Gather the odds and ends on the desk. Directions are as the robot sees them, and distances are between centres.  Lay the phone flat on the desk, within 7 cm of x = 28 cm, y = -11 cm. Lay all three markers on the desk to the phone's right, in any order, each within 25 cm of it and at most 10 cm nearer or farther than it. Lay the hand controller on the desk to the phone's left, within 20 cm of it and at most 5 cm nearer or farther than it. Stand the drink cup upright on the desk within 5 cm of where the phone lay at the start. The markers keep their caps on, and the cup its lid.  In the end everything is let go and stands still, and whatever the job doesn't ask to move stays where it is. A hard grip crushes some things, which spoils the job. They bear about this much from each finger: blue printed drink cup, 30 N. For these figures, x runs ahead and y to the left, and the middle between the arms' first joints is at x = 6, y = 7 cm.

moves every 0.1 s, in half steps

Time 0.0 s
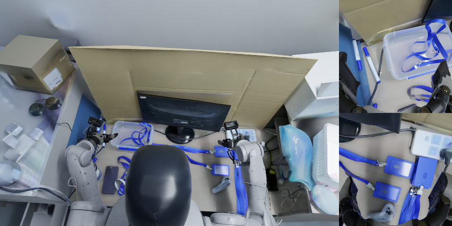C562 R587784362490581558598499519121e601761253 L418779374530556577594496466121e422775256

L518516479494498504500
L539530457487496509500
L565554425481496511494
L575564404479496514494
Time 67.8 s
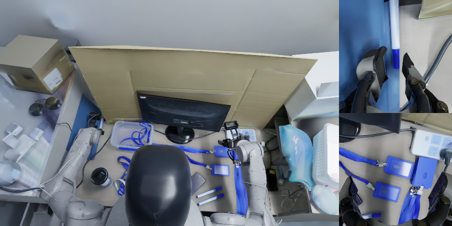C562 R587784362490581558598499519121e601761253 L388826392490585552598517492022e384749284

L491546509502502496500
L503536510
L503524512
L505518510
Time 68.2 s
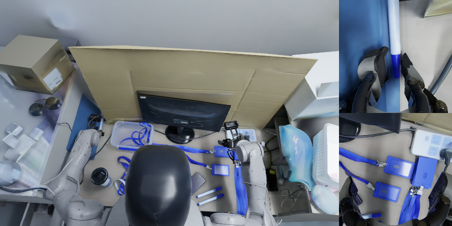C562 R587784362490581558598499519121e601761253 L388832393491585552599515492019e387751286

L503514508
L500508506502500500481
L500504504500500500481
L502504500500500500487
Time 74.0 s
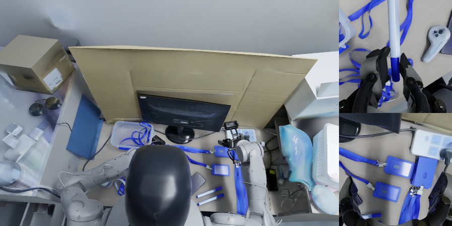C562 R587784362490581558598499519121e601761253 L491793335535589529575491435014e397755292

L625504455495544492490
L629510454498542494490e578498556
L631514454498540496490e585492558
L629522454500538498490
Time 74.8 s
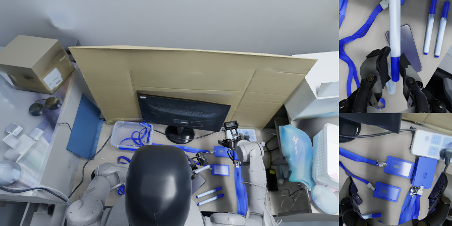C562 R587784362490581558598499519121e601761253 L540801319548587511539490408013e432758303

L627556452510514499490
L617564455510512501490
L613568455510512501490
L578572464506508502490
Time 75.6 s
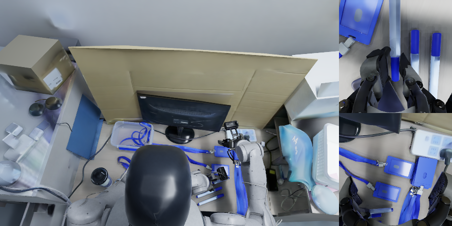C562 R587784362490581558598499519121e601761253 L569827309550585515530500404013e460758293

L501542492
L503530492
L501524492
L501514492498502500514
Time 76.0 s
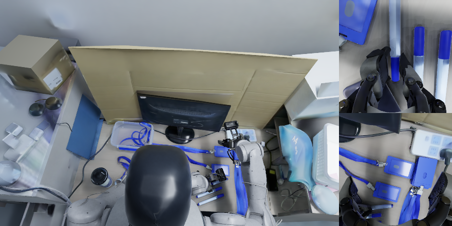C562 R587784362490581558598499519121e601761253 L569833309549586515530500404013e461759291

L503504492498502500509
L504500494498502500507
L504500494
L502500496
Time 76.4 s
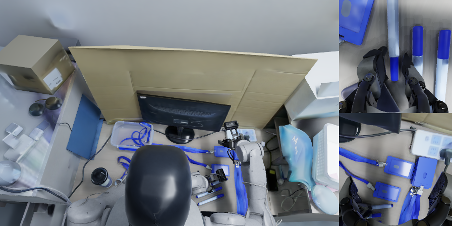C562 R587784362490581558598499519121e601761253 L570833308550586514529499404022e461759291

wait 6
L496484498
L490468497
L484448499
L480438499
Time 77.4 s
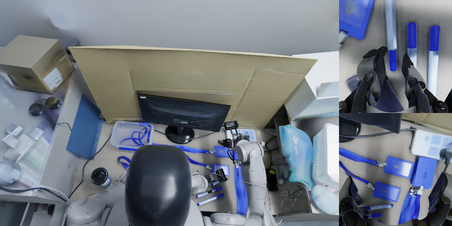C562 R587784362490581558598499519121e601761253 L567826307549586513528499404022e458759294

L476420498
L472410496
L478422500
L484440499
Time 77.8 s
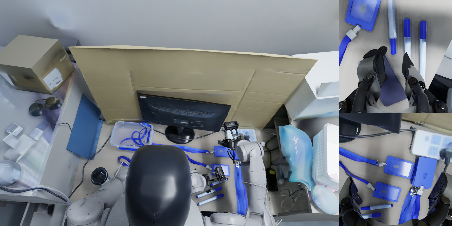C562 R587784362490581558598499519121e601761253 L563811305549586513528499404022e453758298

L490470503e488502503
L496490504
hold
hold
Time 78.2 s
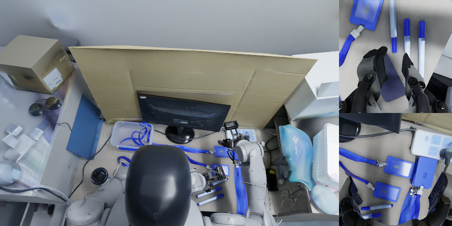C562 R587784362490581558598499519121e601761253 L562808306550586514528499404022e452758299

hold
hold
hold
hold
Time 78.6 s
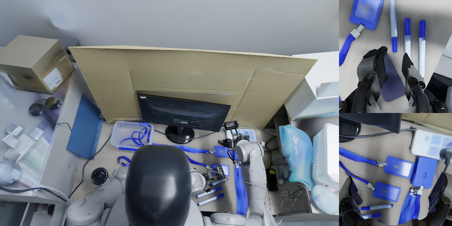C562 R587784362490581558598499519121e601761253 L562808306550586514528499404022e451758299

hold
hold
hold
hold
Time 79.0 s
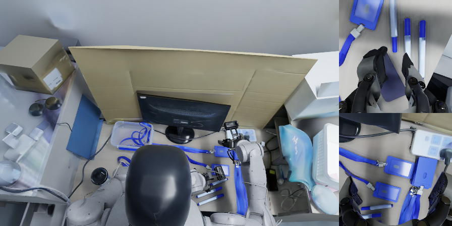C562 R587784362490581558598499519121e601761253 L562808306550586514528499404022e451758299

hold
hold
hold
hold
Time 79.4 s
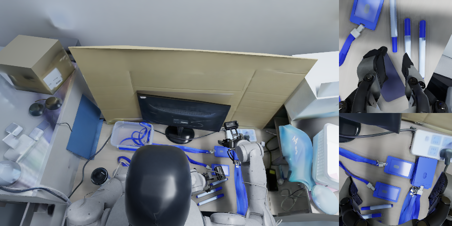C562 R587784362490581558598499519121e601761253 L562808306550586514528499404022e451758299

done
